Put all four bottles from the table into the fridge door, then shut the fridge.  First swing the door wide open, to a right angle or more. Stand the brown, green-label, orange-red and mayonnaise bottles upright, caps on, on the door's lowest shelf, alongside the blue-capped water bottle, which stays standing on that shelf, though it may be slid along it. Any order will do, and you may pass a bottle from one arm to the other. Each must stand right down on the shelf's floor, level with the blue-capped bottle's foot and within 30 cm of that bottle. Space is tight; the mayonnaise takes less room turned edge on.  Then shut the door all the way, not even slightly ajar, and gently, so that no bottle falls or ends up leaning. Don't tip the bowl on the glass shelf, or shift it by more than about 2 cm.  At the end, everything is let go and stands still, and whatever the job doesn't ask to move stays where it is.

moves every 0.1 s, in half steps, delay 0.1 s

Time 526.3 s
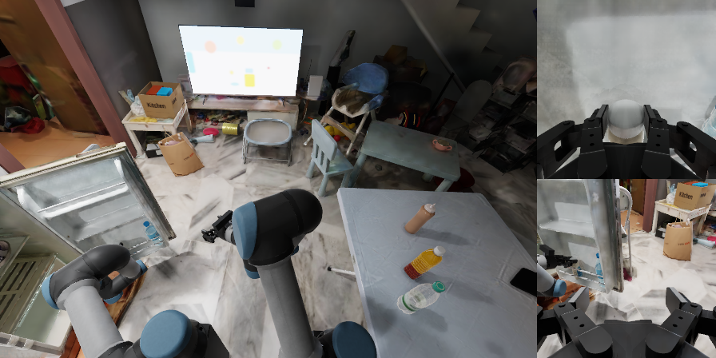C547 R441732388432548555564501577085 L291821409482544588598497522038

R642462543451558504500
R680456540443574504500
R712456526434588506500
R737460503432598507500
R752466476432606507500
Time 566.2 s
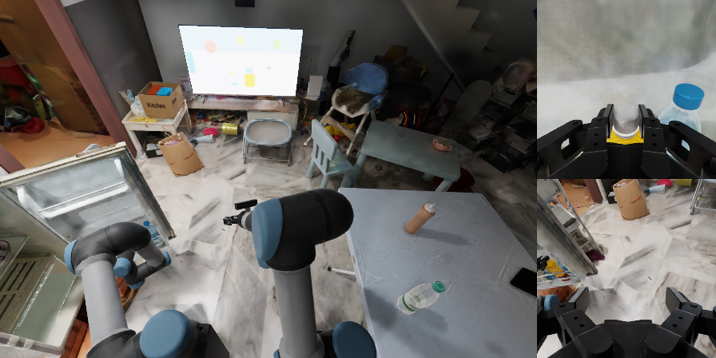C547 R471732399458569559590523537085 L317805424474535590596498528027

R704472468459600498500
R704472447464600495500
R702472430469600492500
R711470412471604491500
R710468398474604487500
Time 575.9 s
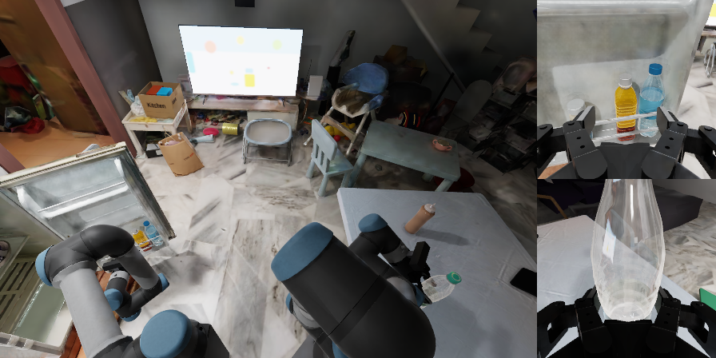C547 R633700304566552446437499422056 L328793385475535590596498528068

R501490502
R501492502
R501494502
R501494502
R501494502
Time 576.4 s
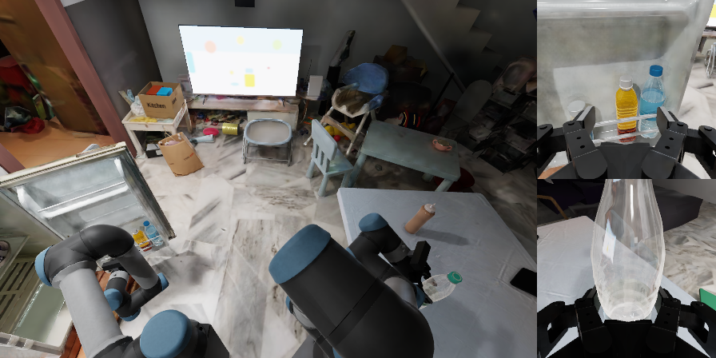C547 R633700304566552446437499422056 L328793386474535590596498528068

R501496502
hold
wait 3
R496504509500496500490
R484510537503484505490
R465520578506466510490
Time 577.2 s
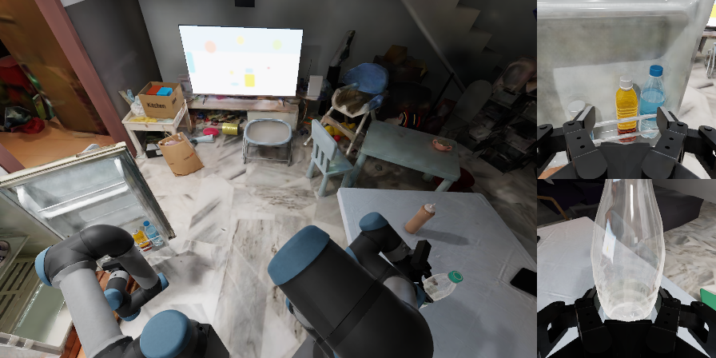C547 R633699304567552447438500422056 L328793386474535590596498528068

R438530627508444517490
R401540673509422523490
R359548709509404527490
R377540671507420522490
R339542681506408526490
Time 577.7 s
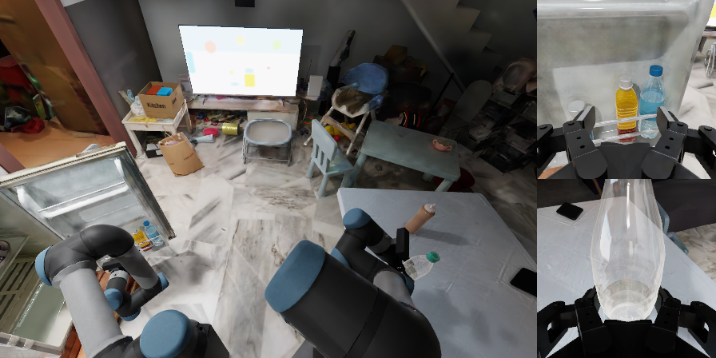C547 R623703324575560470464499407056 L328793386474535590596498528068

R301542684505398528490
R332532645503416521490
R291534646502404523490
R256530635502396525490
R300524601501416519490
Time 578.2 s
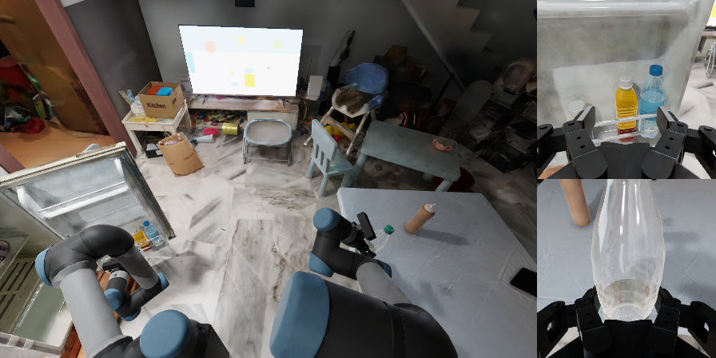C547 R597708349572569508511500401056 L328793386474535590596498528068

R270522589501408521490
R261520570499408518490
R253518554499408518490
R270514535500414516490
R317510519499432512490
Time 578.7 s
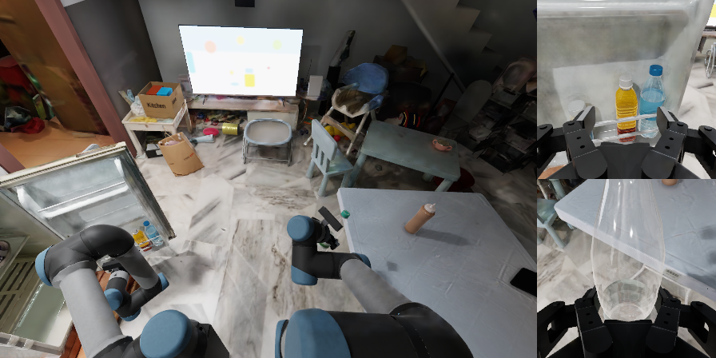C547 R562712363552576538556504417056 L328793386474535590596498528068

R376506509500456508490
R427504502501474504490
R463502501499486502490
R484502500499494502490
R492502500
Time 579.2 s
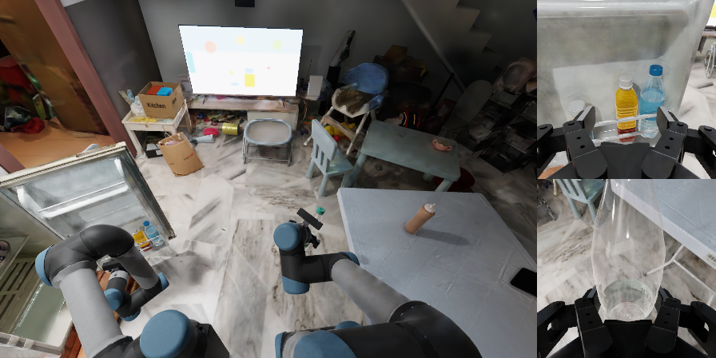C547 R544712365538578549573506432056 L328793386474535590596498528068

hold
hold
hold
R492502508500496500490
R470506529499484502490
R431512561500466506490
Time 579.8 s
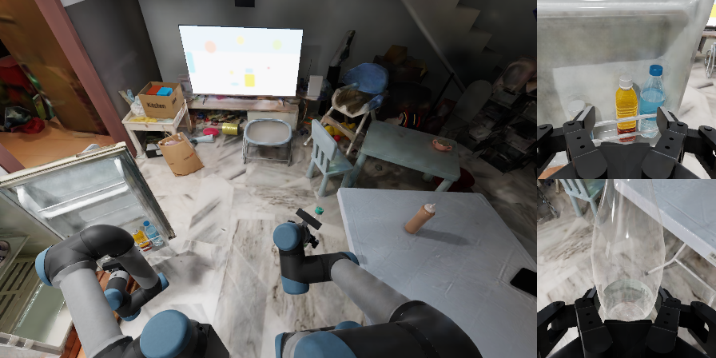C547 R543713365537579549574507433056 L328793386474535590596498528068

R382522597500444508490
R330532630503420511490
R279546649507400512490
R316538620508416508490
R283550619513404507490
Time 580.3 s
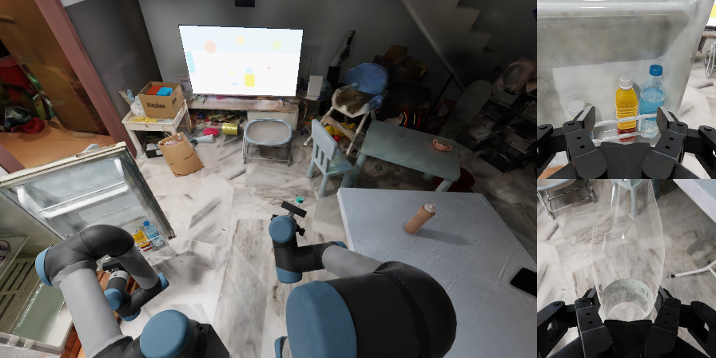C547 R524716380517580558591511459056 L328793386474535590596498528068

R254560612519392507490
R298552584517412505490
R266564574524398504490
R247578552532390504490
R296564536526412503490
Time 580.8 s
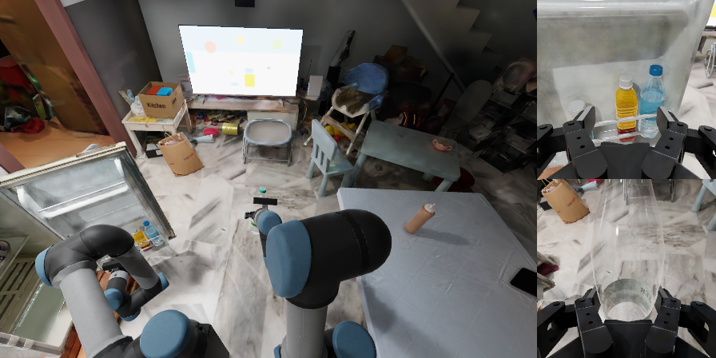C547 R491724395482574564598515509056 L328793386474535590596498528068

R279576515534402505490
R279584490540400504490
R277592467544398505490
R290594450546402506490
R323584440542416505490
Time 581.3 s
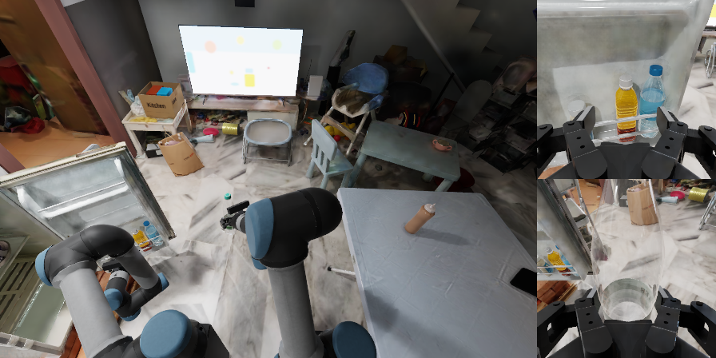C547 R457736398448562558580511559056 L328793386474535590596498528068

R371566446534436505490
R417546460524458502490
R455528474514476502490
R479516486508488500490
R491508494504494501490
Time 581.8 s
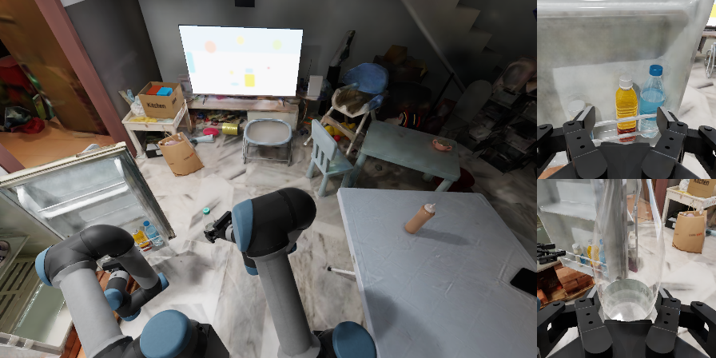C547 R438745391430552548557501582056 L328793386474535590596498528068

R497504497
hold
hold
hold
hold
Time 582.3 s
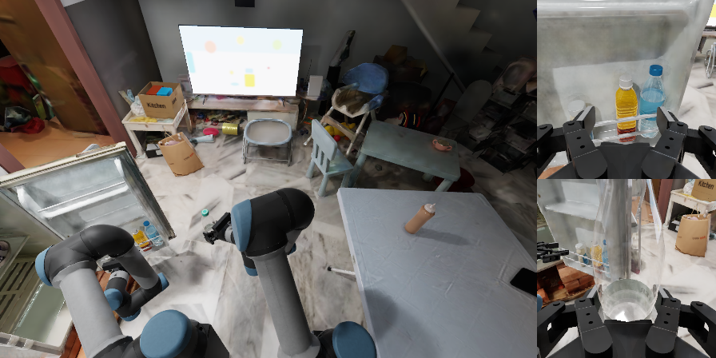C547 R437745390428551547555500583056 L328793386474535590596498528068

L507492506500502500500
L526466525498510501500
L559426552498522501500
L601378582498538501500
L648332600498552501500
L629356583498544501500
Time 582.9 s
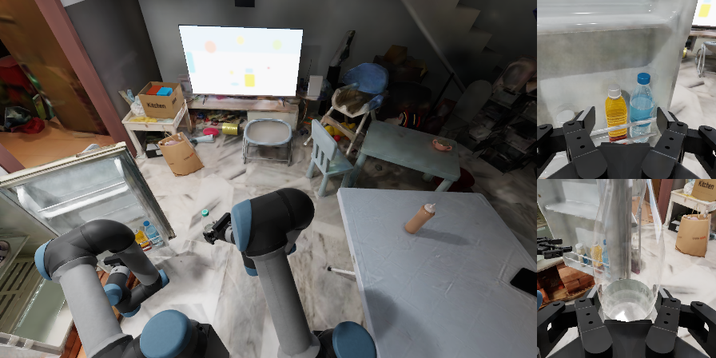C547 R437745390428551547555500583056 L334786391481536592598499521068

L669326581498554501500
L707302570498562501500
L675336551498552501500
L716310535498560501500
L665360518500546500500
